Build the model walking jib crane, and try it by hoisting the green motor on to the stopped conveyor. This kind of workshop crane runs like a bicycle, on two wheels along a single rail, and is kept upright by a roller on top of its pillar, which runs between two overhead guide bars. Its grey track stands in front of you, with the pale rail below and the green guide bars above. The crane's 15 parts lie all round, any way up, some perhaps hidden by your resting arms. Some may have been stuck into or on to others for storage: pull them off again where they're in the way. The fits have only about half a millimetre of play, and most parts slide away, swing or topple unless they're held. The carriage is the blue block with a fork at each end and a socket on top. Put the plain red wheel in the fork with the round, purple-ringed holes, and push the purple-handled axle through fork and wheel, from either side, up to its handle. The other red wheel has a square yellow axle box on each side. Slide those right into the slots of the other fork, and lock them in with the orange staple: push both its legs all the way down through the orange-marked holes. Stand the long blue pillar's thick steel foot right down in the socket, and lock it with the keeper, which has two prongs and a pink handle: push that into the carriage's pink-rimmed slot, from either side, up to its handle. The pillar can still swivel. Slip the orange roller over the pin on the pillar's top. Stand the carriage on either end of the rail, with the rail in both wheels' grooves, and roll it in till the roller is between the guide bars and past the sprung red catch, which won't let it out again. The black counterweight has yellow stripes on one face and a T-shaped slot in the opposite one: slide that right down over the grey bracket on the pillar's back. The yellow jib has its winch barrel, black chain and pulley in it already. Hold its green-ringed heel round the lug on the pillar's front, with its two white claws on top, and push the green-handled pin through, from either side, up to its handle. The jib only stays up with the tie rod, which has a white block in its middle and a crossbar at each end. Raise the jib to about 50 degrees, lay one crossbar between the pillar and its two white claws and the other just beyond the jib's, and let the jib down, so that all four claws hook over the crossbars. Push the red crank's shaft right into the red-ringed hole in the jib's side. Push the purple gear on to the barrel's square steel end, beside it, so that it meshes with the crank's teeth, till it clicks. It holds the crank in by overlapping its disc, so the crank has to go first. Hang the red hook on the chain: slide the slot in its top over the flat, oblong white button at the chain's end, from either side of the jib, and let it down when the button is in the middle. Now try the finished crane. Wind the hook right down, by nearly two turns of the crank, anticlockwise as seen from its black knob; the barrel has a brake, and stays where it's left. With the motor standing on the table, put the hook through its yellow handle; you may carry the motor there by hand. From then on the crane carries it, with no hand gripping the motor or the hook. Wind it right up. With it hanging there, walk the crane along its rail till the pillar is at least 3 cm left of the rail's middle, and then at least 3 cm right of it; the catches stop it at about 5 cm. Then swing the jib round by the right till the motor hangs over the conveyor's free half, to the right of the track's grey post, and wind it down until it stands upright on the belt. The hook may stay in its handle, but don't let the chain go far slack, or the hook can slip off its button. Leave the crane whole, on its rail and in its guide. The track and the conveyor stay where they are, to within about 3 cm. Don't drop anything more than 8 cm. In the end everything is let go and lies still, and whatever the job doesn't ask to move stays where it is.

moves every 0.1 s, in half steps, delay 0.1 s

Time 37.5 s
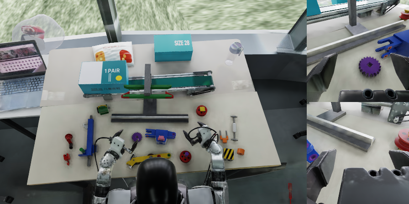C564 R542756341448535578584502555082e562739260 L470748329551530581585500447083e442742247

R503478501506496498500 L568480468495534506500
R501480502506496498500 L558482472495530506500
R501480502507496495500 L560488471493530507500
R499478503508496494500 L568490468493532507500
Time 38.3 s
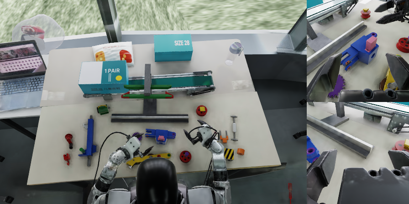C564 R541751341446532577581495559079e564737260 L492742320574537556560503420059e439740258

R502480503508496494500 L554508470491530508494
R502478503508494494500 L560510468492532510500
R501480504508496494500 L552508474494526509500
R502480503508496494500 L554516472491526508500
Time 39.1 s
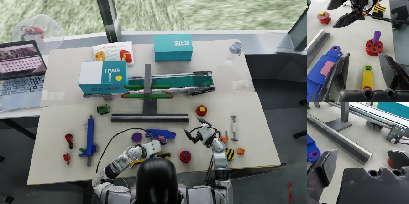C564 R540746341442530576576487563078e565736261 L514743310585546524525502403044e443737275

R503482505507496495500 L551520482495524506500
R503484505507498495500 L534520489496516508500
R505486504505500497500 L528516498498510504500
R505488504505500497500 L526514502499506503500
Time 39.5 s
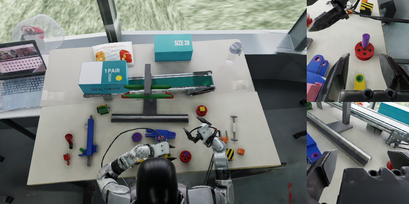C564 R540744342441529575574483565078e566736261 L522746306586550511512500401044e447737280

R505486504505498497500 L522512504
R505488504 L518510505499502503500
R507490503 L516506506
R507490503503500498500 L516506509
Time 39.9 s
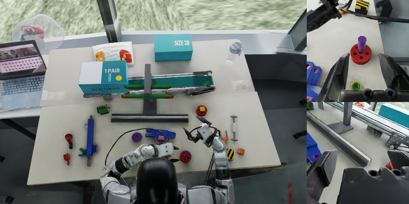C564 R539743342440528574573482566078e566735262 L526748305586551507508499400044e450737282

R507490503 L515506507501500502500
R505490504 L515506507
R505490504503500498500 L510502508
R505490504 L506500508
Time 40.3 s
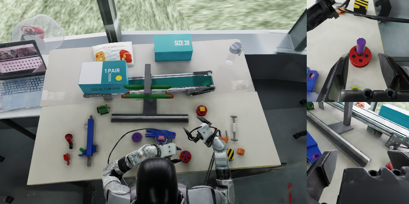C564 R539743342439528574572481566078e566735262 L528749304585552505507498400044e452737283

R505492504 L502498510
R505492504 L501496509
R505492504 L501496509
R507494503 L501496509
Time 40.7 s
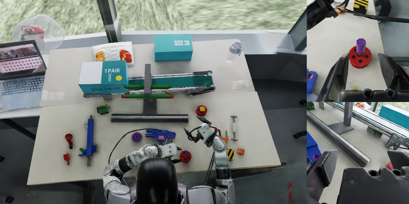C564 R539742342439528574572481567078e567735262 L529750304585552505507498400044e452738283

R507494503 L501496509
R507494503 L501496509
R507494503 L501496509
R507494503 L500498507
R505496504 L499498506
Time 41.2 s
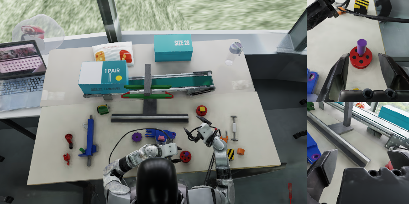C564 R540742342439528574572480567078e567735262 L529749305585552506508499400044e452738283

R504496502 L501498504
R504496502 L499498503
R504496502
R504496502
R504496502
R504496502
R504496502
R504496502
hold
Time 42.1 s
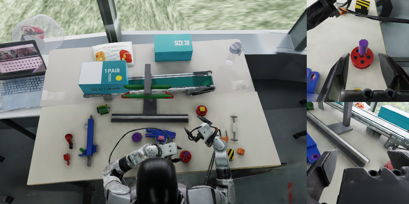C564 R540742342439528574572480566078e567735262 L529749305585552507508499400044e452737283

hold
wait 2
L511504502502502499500
L524508503
L529514504501502497500
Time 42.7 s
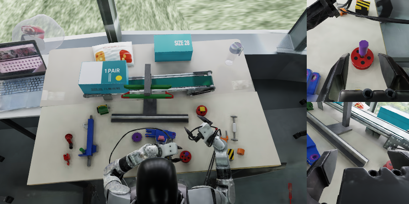C564 R540741342440528575572479566078e567735262 L530749306586551507508500400044e453738283

L528520502
L528520502
L530520501
L523516501
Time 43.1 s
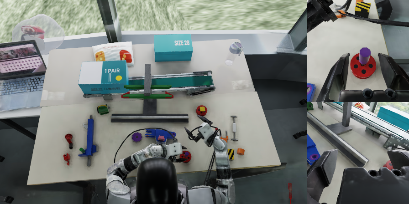C564 R540741342440528575572479566078e567735262 L535751306586550506507500400044e457738284

L513512501
L504508499498500501460
L503504498500500500460
L503502498500500500472
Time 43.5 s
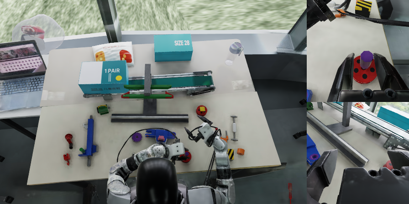C564 R540742342440528575572479566078e567735262 L537753306586550506508500400016e459739284

L503502498500500500486
L503502498500502500486
L502502496500502500486
L502476496
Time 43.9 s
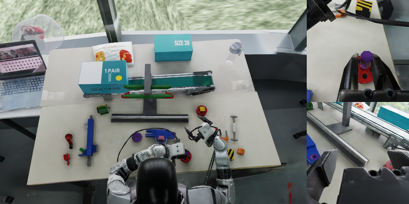C564 R540742342440528575572479566078e567735262 L537753307586550507508500400016e459739284

L502448496
L502454496
L501476494
hold
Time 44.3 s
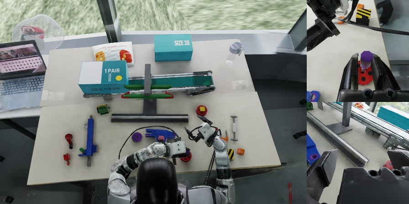C564 R540742342440528575572479566078e567735262 L538747307586551507508501400016e460737287

hold
L502498496
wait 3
R500510478494492495500 L502484499
R500518458488484489500 L500470500
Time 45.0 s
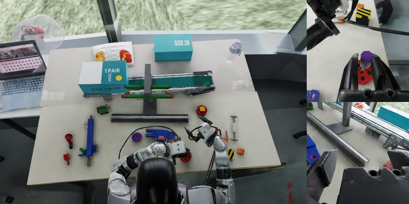C564 R540742342439529574572479566078e567734261 L537746307586551507508500400016e460737287

R501522441481474486500 L485470506497490499490
R499522435478472486500 L468480510497480499490
R501524431478470486500 L454494515498472501490
R501524431476470487500 L449506518498470501490
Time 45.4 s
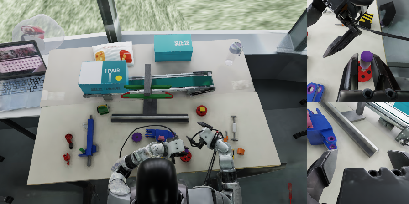C564 R541746332433543561559481578078e571731258 L535742308586550512515500401016e461737287

R502522433478470486500 L447514522499468503490
R502522433478470486500 L449516521501470502490
R503524430478470486500 L449516521501470502490
R503524430478470486500 L449516521501470502490
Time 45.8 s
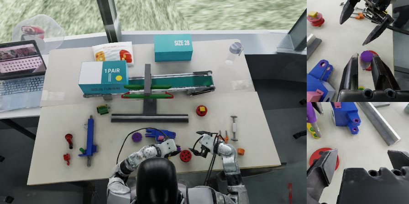C564 R542750320429557541542487590078e575726255 L526744311582550527533499405016e458741281

R500514454484482491500 L464510515501480502490
R499514460485484493500 L469508512501482502490
R500518458485484493500 L469512512501482502490e476500483
R503522454484482491500 L466514511498480501490e473500482
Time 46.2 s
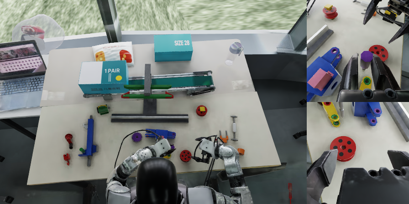C564 R543753311429566524528494596078e577722253 L518746314576550541547500412016e455743276

R503516469488488494500 L481508504497490499490
R496518481492494496500 L488504501499492498490
R491520487493496497500 L487508502500492500490
R489522488495496496500 L485510503498492501490
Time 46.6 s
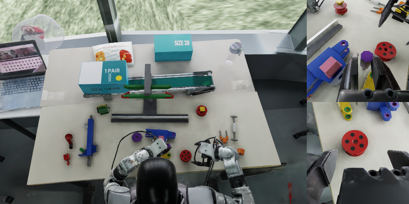C564 R542755307429568517521498598078e578721252 L515746315574550545552499415016e452743274

R490520490 L486508505498492501490
R492518491496500498500 L488508504498492501490
R490518492494500499500 L487510502498492501490e480494492
R490518492494498499500 L487510502498492501490e477492494
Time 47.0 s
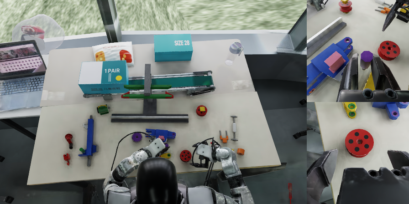C564 R540757306430570515519499598078e578722253 L513747316571550549557499418016e451743273

R494514495 L495508496
R497510495 L499506496
R501506497 L499510496
R501504497 L499510496
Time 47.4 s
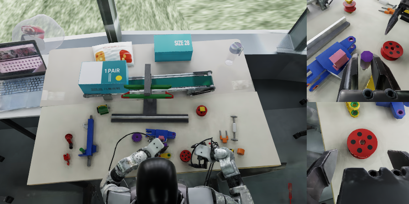C564 R539759305430571512518500598078e577722253 L512747317570549551559499419016e449742272

R501504497 L498510497
R501504497 L498510497
R501504497 L498510497
R501504497 L499510496
R501504497 L499510496
R501504497 L499510496
L499510496
L498510497
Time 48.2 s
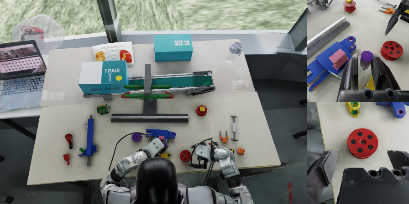C564 R539759305430570513518500598078e577722253 L512747316570550551559499419016e449742272

L499506498
hold
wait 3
R491510504
R483520507499500498500
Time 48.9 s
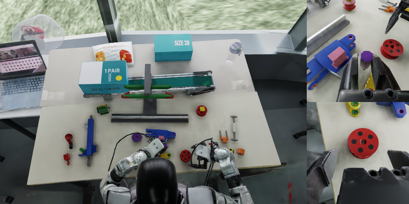C564 R539760305430570513519501598078e577723253 L512748316570551551559499419016e449742272

R483518507
R485516503
R485514503
R486514505
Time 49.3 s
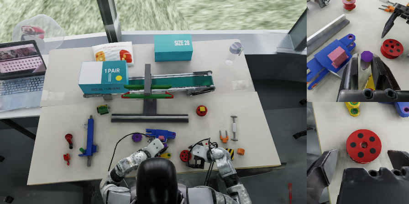C564 R536763306431571512519501598078e576724254 L512748316570551551559499419016e449742272

R486512505
R492508503
R492504503
R494506502
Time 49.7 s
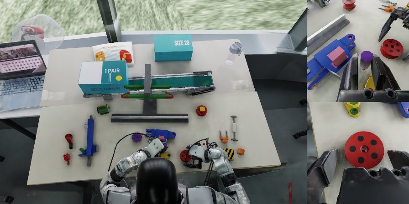C564 R534765306431571512519501598078e575726255 L512748316570551550559499419016e449742272

R496504501499500498460
R499504498499500498460
R501504497497500499460
R501504497497500499460
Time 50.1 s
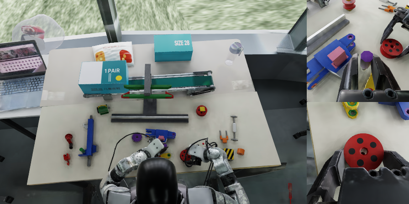C564 R534765307431571513519500598053e575726255 L512748316570551550559499419016e449742272

R501504497497500499460
R501504497497500499460
R501498497
R501492497
R501492497
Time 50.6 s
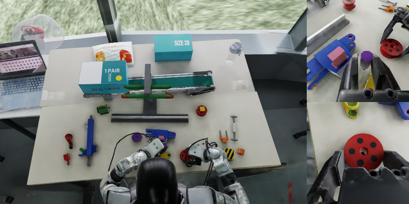C564 R534765307431571513519500598053e575726255 L512748316570551550559499419016e449742272

R501492497
R499494498
R500494500
R498494501
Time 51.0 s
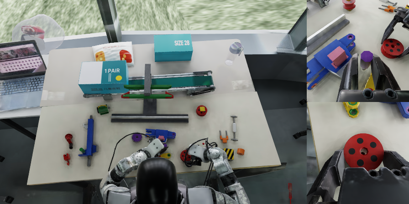C564 R534765307431572513519501598053e575726255 L512748316570551550559499419016e449742272

R498494501
R498494501
R498494501
R498494501
R498494501
R498494501
R498494501
R498494501
R498496501
hold
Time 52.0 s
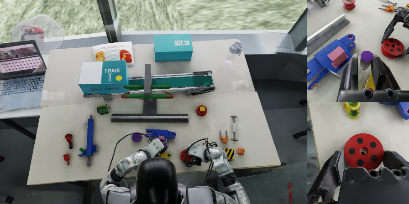C564 R534764307431571512519501598053e575726256 L512748316570551550559499419016e449742272

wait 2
R500490522500496500490
R501480543501494502490
R506488564499494503490
R506502561497494502490
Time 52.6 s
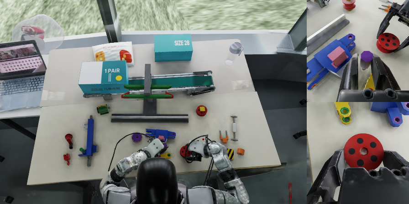C564 R534761312430571512516499599053e575726261 L512748316570551550559499419016e449742272

R505508557497496502490
R506512544497496502490
R507510527
R502508523
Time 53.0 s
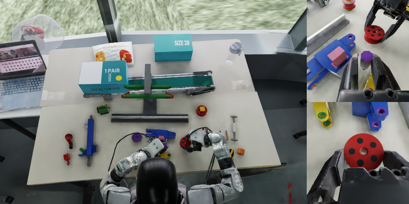C564 R534761322428568510514500599053e572726271 L512748316570551550559499419016e449742272

R494504523501496497490
R490504524e493490529
R493504517e497488524
R493504515498498501490
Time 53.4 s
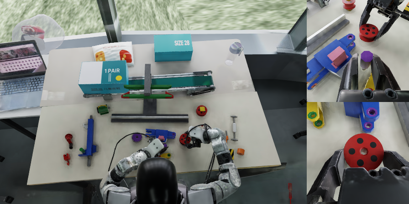C564 R534761326428569508512500599053e570726275 L512748316570551550559499419016e449742272

R491500516
R491500518
R490500517501496502490
R494500512
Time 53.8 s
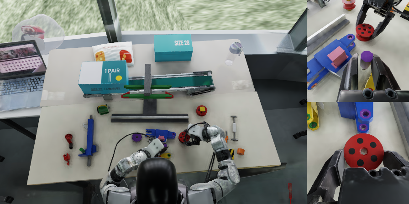C564 R532761329427568508512501599053e570725278 L512748316570551550559499419016e449742272

R499502506
hold
hold
hold
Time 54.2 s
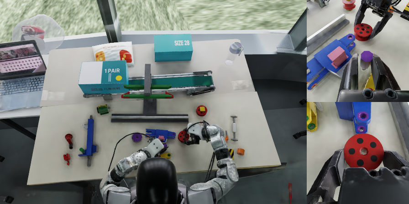C564 R532761330427568507511501599053e569725279 L512748316570551550559499419016e449742272

hold
hold
hold
hold
hold
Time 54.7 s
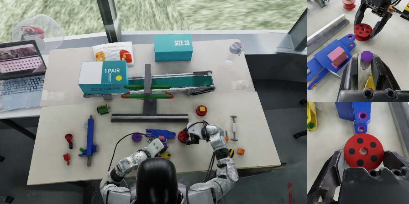C564 R532761330427568507510501599053e569725279 L512748316570551550559499419016e449742272

R494498502501500494490
R490498502502500489490
R487498502500500490490
R490500502501502494490
R494500502
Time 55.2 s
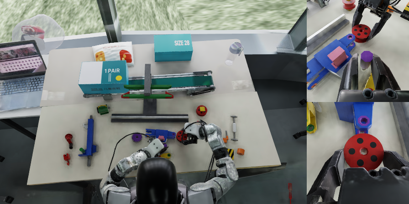C564 R530761330430571507510500600053e569725280 L512748316570551550559499419016e449742272

R494500502
R496502501
R496504501
hold
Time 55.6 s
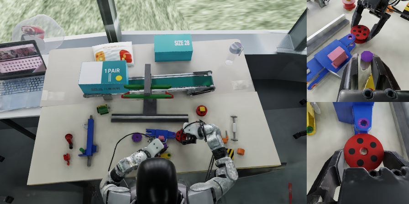C564 R529761330430571507510500599053e568725280 L512748316570551550559499419016e449742272

Re505492504
R496502501e505492504
R493502497
R493500500
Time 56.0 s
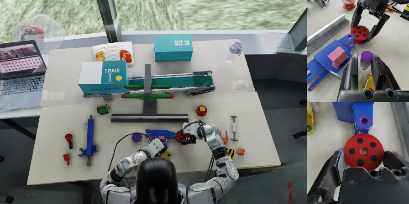C564 R529762330431572508510499599053e569724281 L512748316570551550559499419016e449742272

R494498502
R492496503
R490496502
R484496501
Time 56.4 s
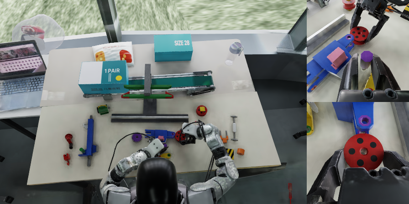C564 R528762330431572508510499599053e568724281 L512748316570551550559499419016e449742272

R480496502
R480496502
R480496502
R482498503
